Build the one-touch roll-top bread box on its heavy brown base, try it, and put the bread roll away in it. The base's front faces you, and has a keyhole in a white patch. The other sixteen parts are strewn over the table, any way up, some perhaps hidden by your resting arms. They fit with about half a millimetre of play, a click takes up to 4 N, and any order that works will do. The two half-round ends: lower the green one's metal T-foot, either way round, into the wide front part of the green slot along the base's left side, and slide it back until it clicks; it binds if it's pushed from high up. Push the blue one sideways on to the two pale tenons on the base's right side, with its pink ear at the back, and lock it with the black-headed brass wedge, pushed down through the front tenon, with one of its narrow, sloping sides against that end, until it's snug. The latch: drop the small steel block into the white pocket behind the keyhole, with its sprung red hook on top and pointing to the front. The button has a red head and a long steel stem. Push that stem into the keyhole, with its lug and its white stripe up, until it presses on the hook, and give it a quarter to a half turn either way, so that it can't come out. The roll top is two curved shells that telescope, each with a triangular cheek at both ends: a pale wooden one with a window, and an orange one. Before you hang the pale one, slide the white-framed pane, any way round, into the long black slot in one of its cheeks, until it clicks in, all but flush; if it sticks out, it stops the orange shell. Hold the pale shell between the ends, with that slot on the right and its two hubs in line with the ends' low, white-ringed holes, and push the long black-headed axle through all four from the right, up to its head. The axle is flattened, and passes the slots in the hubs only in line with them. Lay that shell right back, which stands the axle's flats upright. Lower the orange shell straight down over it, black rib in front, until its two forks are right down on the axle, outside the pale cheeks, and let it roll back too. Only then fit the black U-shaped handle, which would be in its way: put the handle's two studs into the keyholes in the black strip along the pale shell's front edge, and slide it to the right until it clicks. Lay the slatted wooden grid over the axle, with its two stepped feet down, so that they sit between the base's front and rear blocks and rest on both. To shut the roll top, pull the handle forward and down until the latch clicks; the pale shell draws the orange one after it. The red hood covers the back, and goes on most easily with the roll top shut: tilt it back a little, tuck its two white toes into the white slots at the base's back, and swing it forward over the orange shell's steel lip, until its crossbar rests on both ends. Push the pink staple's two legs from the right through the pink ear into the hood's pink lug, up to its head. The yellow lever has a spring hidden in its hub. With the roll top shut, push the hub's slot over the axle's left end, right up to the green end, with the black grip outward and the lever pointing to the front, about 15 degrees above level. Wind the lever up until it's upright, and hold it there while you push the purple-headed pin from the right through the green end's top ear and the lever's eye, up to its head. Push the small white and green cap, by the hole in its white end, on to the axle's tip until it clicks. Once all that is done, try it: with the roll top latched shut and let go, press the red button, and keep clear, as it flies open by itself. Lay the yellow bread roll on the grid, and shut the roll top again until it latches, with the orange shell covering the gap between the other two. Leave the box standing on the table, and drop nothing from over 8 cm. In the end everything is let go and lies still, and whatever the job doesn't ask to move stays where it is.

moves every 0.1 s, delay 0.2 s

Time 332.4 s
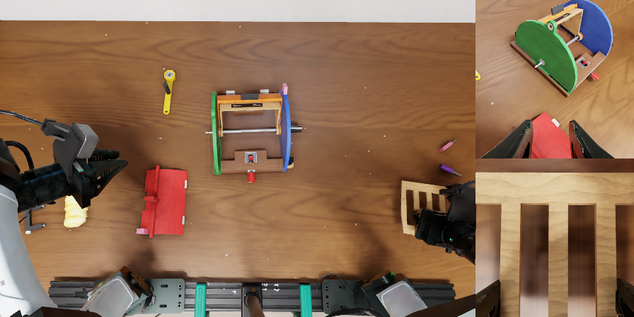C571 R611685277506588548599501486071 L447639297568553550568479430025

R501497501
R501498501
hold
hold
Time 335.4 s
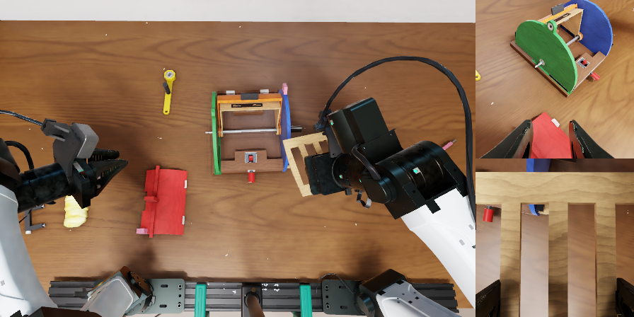C571 R542649295489594533597503523071 L447639297568553550568479430025

R478501514505509498490
R474505516506509498490
R466507517506508499490
R478507514505508498490
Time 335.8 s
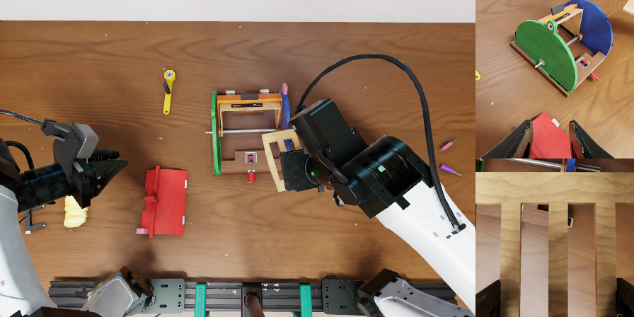C571 R531647297489592536598503521071 L447639297568553550568479430025

R480512516505508498490
R478517519505509498490
R473523520504508498490
R483519516503507497490
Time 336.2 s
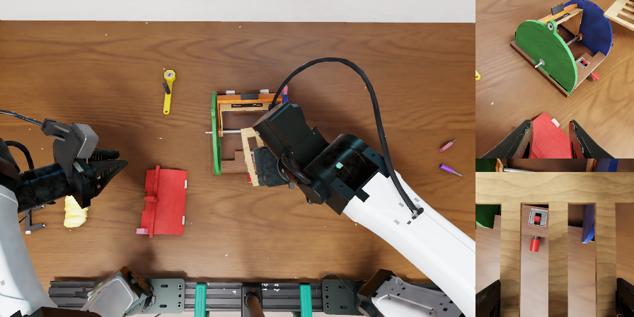C571 R519650301488591540598505518071 L447639297568553550568479430025

R489523517503508496490
R489526521504508497490
R488534522503508496490
R494529516502506495490
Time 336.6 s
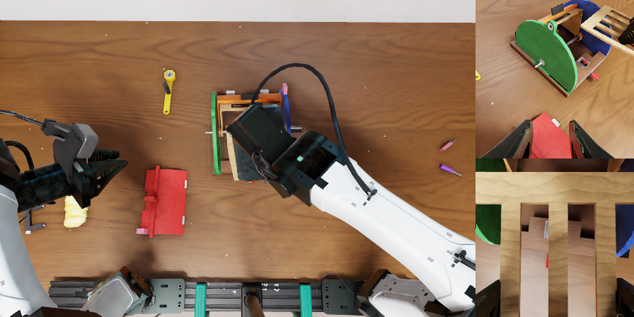C571 R511657305489590541599505513071 L447639297568553550568479430025

R501527514502506494490
R504524514502506495490
R507527514502506495490
R508527512501505494490
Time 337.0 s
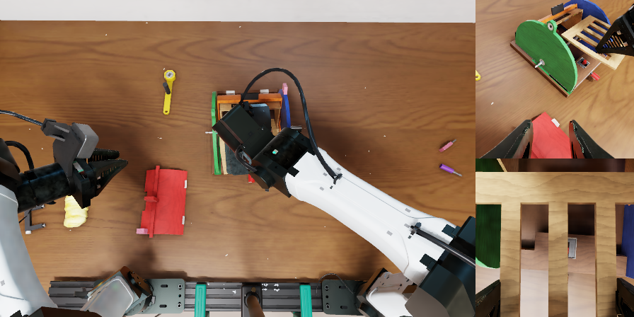C571 R507665310491590542599505509071 L447639297568553550568479430025

R511526510500505493490
R514522507500504493490
R514519508501504494490
R513517508501504494490
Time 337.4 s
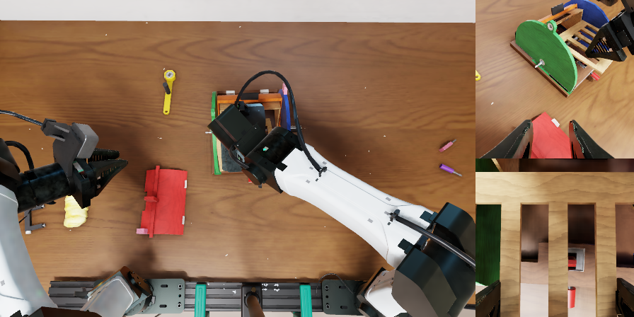C571 R505669312492590542600505508071 L447639297568553550568479430025

R514520508500504493490
R514522509500504493490
R513520510501503494490
R513517509501503494490
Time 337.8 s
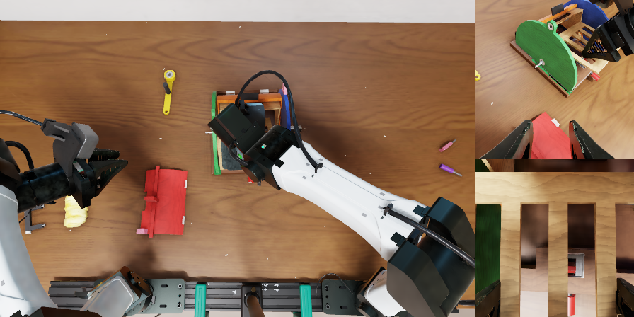C571 R505671314493590542600505507071 L447639297568553550568479430025

R513516506500503494490
R513515504500502494490
R512513504501502494490
R512512504501502494490
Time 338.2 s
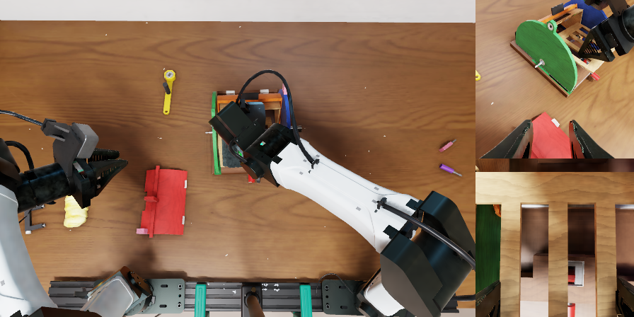C571 R505673315493590542600505505071 L447639297568553550568479430025

R512513503501502494490
R512512502500502494490
R509509501500501495490
R505504501
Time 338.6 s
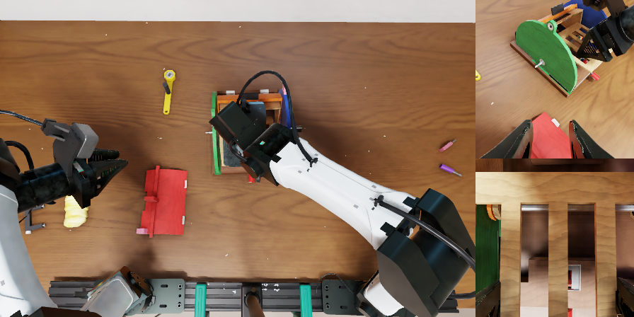C571 R506674316495590543600503504071 L447639297568553550568479430025

R503502500
hold
hold
hold
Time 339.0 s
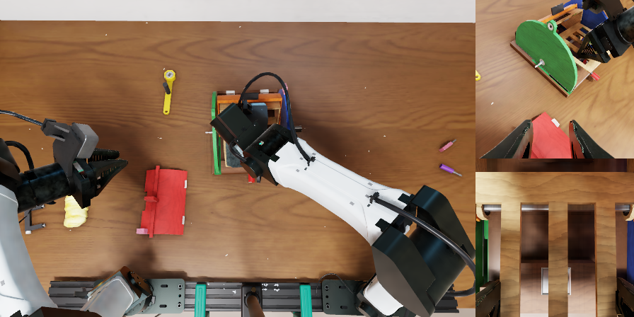C571 R508676317499590543600499504071 L447639297568553550568479430025

hold
R499500507
R498500514
R497499513
R494495516501500503490
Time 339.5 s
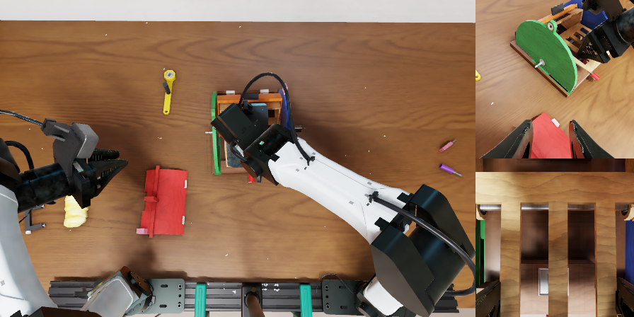C571 R509677317500591542600498503071 L447639297568553550568479430025

R493494517502500504490
R493495518502500504490
R494496516502500503490
R494497515
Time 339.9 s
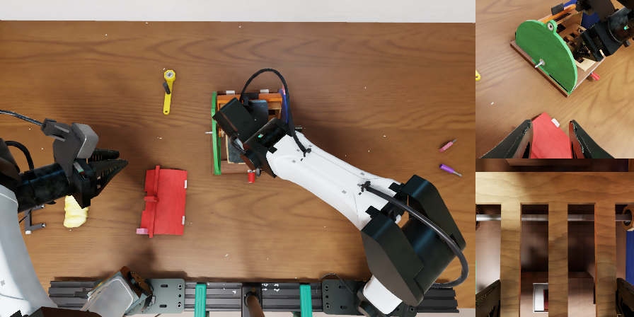C571 R509679320501591542600498503071 L447639297568553550568479430025

R494497514
R494497514
R495497514
R495495512501500503490
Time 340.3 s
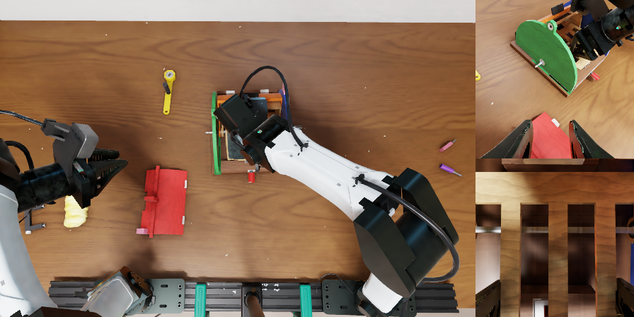C571 R509681322500591542600498504071 L447639297568553550568479430025

R495493510
R495492509502500503490
R495492508502501502490
R495492508
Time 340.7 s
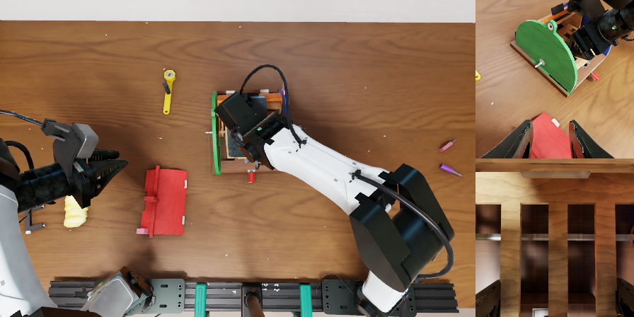C571 R509682324500591541600498504071 L447639297568553550568479430025

R495492508502501502490
R496493505
R497495502
R498497501
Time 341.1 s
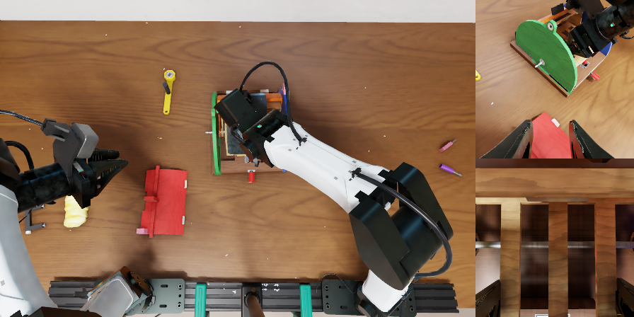C571 R509681325499591542600499504071 L447639297568553550568479430025

R498498500
hold
hold
hold
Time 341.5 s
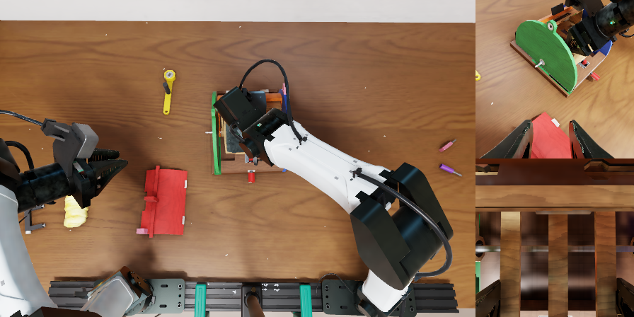C571 R508680326499590543600500504071 L447639297568553550568479430025

R499503501
R499506503
R499506503
R499507504
R499507505
R499507505
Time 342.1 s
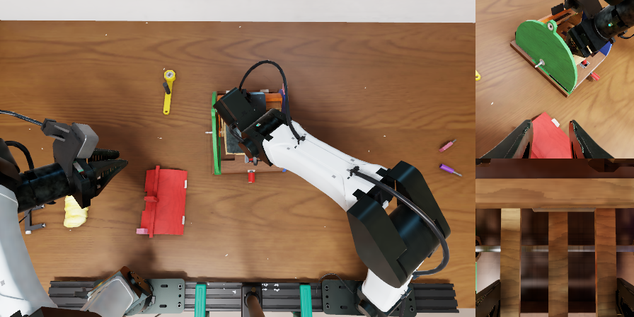C571 R508682326499591542600499503071 L447639297568553550568479430025

R500508503
R501510503
R501509502
R502509501
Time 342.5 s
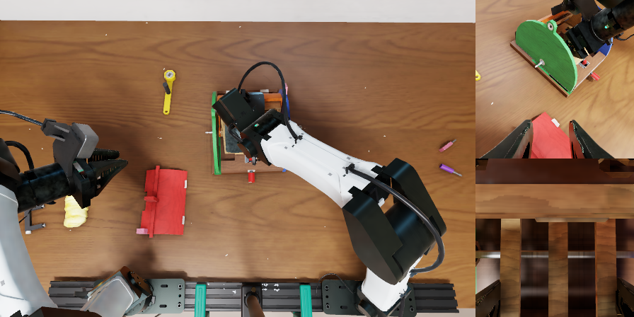C571 R507683327499590543600500503071 L447639297568553550568479430025

R503508499
R503507499
R503507499
R503506499
R503506497
